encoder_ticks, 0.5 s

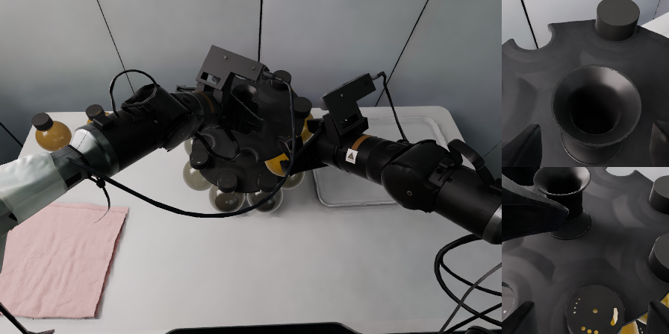R joints 33 79 -52 -1 11 1, 343 -83 265, 70 47 -54, 55 -84 -1, 63. L joints -37 98 -77 16 22 -19, 414 20 266, 69 -41 -60, -51 -86 0, 63. Camera 1 16 687, 55 -3 -84, -3 -100 2
2429,2942,1457,2042,2177,2056,63,1629,3160,1176,2227,2293,1837,63

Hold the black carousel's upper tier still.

2447,3001,1340,2029,2249,2058,64,1739,3053,1278,2072,2268,2017,64
